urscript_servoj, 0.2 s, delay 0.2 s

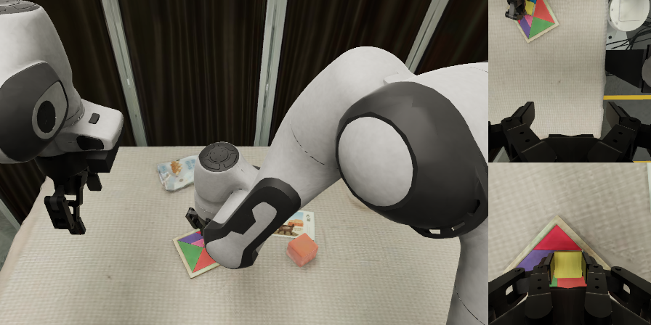R joints 15 23 16 -134 -32 165 31, 456 54 40, 18 6 -98, -29 -95 -11, 32. L joints -1 -40 1 -153 1 112 45, 329 252 304, -1 0 -100, -100 1 1, 85. Camera -49 12 784, 71 -3 -70, -1 -100 3
servoj([0.2578, 0.4070, 0.2723, -2.3447, -0.5607, 2.8859, 0.5495]) # right
rq_move(160) # right
servoj([-0.0124, -0.7051, 0.0139, -2.6733, 0.0100, 1.9556, 0.7886]) # left
rq_move(0) # left

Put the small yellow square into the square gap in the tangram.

servoj([0.2708, 0.4304, 0.2548, -2.3348, -0.5766, 2.9006, 0.5617]) # right
rq_move(255) # right
